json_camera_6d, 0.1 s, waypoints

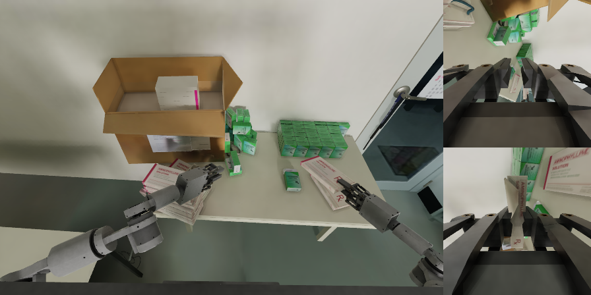R 492 154 866, -37 -49 79, 9 83 56, 14. L -12 94 790, 55 -16 82, 33 -86 -39, 17. Base. Camera 932, 0 -67 -75
{"right": {"position": [0.492, 0.154, 0.866], "rotation": [0.924, -0.276, 0.267, 0.085, 0.825, 0.558], "gripper": 0.014}, "left": {"position": [-0.012, 0.094, 0.790], "rotation": [-0.765, -0.487, 0.423, 0.329, -0.859, -0.392], "gripper": 0.017}, "base": [0.000, 0.000, 0.000]}

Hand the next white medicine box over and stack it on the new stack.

{"right": {"position": [0.537, 0.179, 0.910], "rotation": [0.947, -0.237, 0.219, 0.086, 0.839, 0.537], "gripper": 0.000}, "left": {"position": [-0.045, 0.114, 0.790], "rotation": [-0.856, -0.380, 0.350, 0.285, -0.913, -0.292], "gripper": 0.008}, "base": [0.000, 0.000, 0.001]}
